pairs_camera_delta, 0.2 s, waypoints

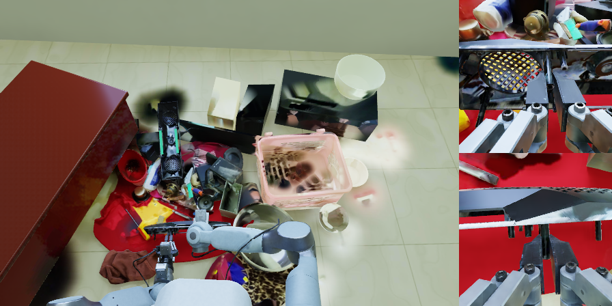R -110 349 1439, -1 19 98, 100 -3 2, 7. L -267 356 1432, -5 -63 78, 100 -3 3, 8. Camera 1543, 1 -48 -88

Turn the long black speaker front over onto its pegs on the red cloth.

R: position x=-1 y=+8 z=+3 rotation rx=+9.4 ry=-0.6 rz=-0.1 grip=-7 | L: position x=+2 y=+5 z=+5 rotation rx=-1.7 ry=+0.3 rz=-0.1 grip=-4
